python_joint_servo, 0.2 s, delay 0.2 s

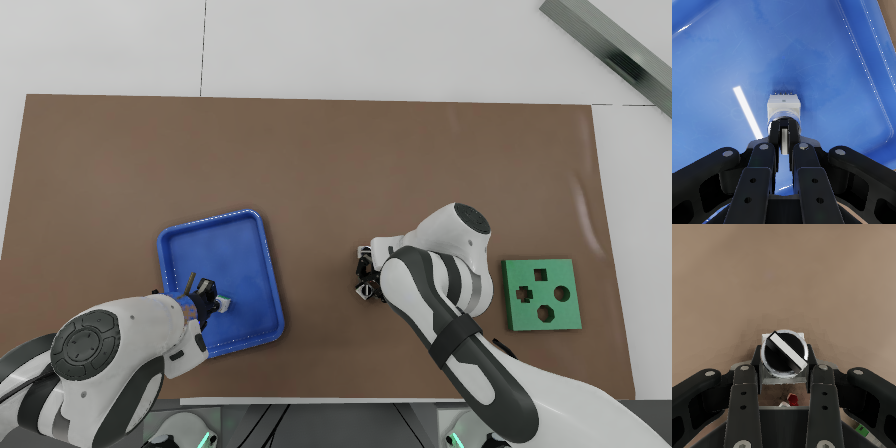R joints 42 15 -18 -122 42 117 -135, 410 -81 22, -39 41 -82, 73 68 0, 34. L joints -19 -21 -5 -151 -2 131 88, 376 272 76, -1 0 -100, -96 29 1, 10. Camera 461 8 751, 15 -2 -99, 0 -100 2
right.servo_j([0.733, 0.270, -0.316, -2.134, 0.742, 2.036, -2.350])
right.gripper.move(0.034)
left.servo_j([-0.325, -0.362, -0.093, -2.639, -0.032, 2.284, 1.532])
left.gripper.move(0.010)

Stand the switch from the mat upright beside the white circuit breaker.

right.servo_j([0.742, 0.265, -0.323, -2.138, 0.742, 2.034, -2.349])
right.gripper.move(0.000)
left.servo_j([-0.328, -0.365, -0.088, -2.655, -0.041, 2.291, 1.539])
left.gripper.move(0.016)
